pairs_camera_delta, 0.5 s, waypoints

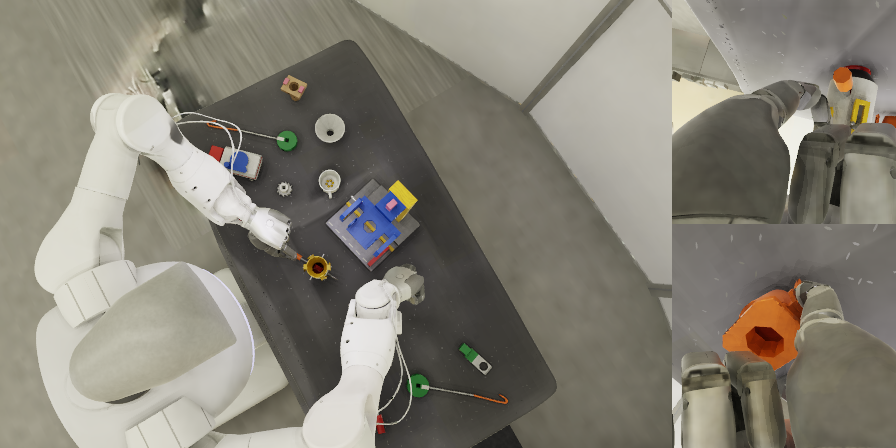R 182 176 1258, 31 40 86, -70 70 -8, 67, tips -56 -59 199, -55 -139 198, -23 -77 97, -4 -81 91, 15 -88 82. L -133 91 1261, 27 58 77, 95 -4 -31, 0, tips -36 94 188, -38 99 189, -21 75 100, -1 76 94, 18 83 84. Camera 1322, 0 -16 -99

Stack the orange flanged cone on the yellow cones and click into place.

R: position x=-4 y=+3 z=+6 rotation rx=+0.0 ry=+1.2 rz=+7.5 grip=-43 thumb thumb_x=+0 thumb_y=+0 thumb_z=+0 index index_x=+0 index_y=+0 index_z=+0 | L: position x=+0 y=+0 z=+0 rotation rx=+0.0 ry=+0.0 rz=+0.1 thumb thumb_x=+0 thumb_y=+0 thumb_z=+0 index index_x=+0 index_y=+1 index_z=+0
